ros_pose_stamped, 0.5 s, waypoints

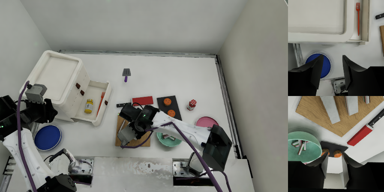R 193 -55 154, 19 9 -98, 72 66 21, 29. L 205 374 242, 73 -13 -67, -15 -99 2, 42. Camera -89 -42 963, 47 0 -88, 3 -100 2
right_pose: {position: {x: 0.1933, y: -0.0552, z: 0.1545}, orientation: {x: 0.402, y: 0.909, z: 0.082, w: 0.070}}
right_gripper: {position: 0.0286}
left_pose: {position: {x: 0.2050, y: 0.3740, z: 0.2417}, orientation: {x: 0.910, y: -0.065, z: 0.406, w: 0.042}}
left_gripper: {position: 0.0417}

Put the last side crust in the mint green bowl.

right_pose: {position: {x: 0.1912, y: -0.0007, z: 0.1452}, orientation: {x: 0.272, y: 0.961, z: 0.031, w: -0.039}}
right_gripper: {position: 0.0284}
left_pose: {position: {x: 0.2098, y: 0.3881, z: 0.1979}, orientation: {x: 0.910, y: -0.062, z: 0.407, w: 0.048}}
left_gripper: {position: 0.0420}
